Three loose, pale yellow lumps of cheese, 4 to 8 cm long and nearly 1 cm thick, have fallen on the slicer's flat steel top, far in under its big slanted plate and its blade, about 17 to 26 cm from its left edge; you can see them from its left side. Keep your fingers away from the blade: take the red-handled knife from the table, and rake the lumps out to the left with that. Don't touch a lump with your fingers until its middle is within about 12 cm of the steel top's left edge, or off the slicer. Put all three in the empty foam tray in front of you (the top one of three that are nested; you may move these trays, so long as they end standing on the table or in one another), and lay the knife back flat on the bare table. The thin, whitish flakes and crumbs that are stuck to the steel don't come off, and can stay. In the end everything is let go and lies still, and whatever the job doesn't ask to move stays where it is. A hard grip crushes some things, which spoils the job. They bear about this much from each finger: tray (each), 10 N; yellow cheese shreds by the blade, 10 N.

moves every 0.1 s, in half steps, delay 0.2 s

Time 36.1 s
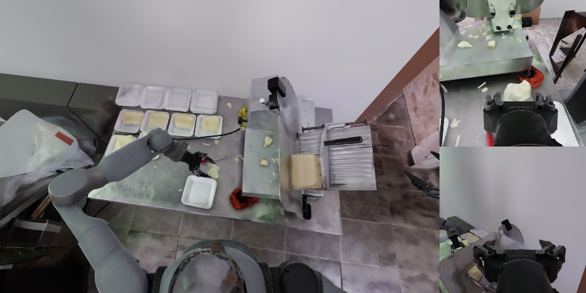C566 R634666312448524582584496554103e628693193 L490778338570570486475506403066e380694293

L420592452498508502500e472546460
L441582466
L462568481500504500500
L482550491
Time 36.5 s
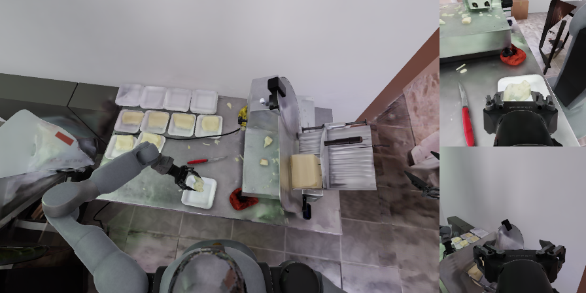C566 R634666312448524582584496554103e628693193 L473796327568571480468504406066e374701286

L493538497
L502522502
L500518502
L500510500
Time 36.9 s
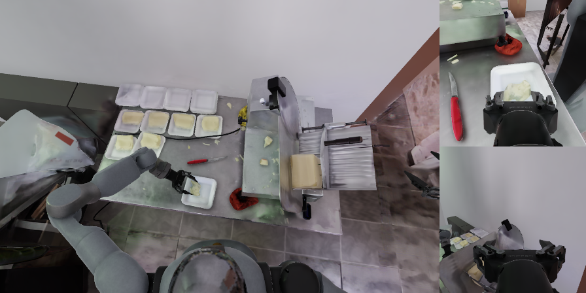C566 R634666312448524582584496554103e628693193 L470805325568570479466505406066e374705285

hold
hold
hold
L500500500500500500514
